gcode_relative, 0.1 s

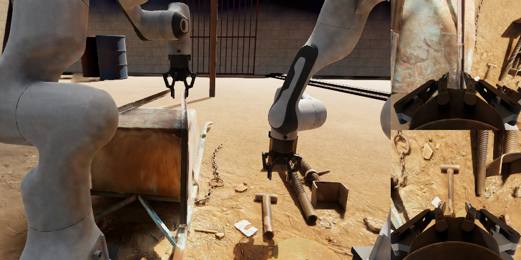R 424 -214 192, -1 0 -100, -22 -98 0, 53. L 622 156 461, 1 0 -100, 3 -100 0, 41. Camera -429 100 640, 95 -1 -30, -1 -100 0

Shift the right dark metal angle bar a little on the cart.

T1 G91 G1 X0.0 Y0.0 Z0.0 A0.0 B0.0 C0.0 S53.0
T2 G91 G1 X-0.2 Y-3.0 Z-2.0 A0.0 B0.0 C0.0 S40.7
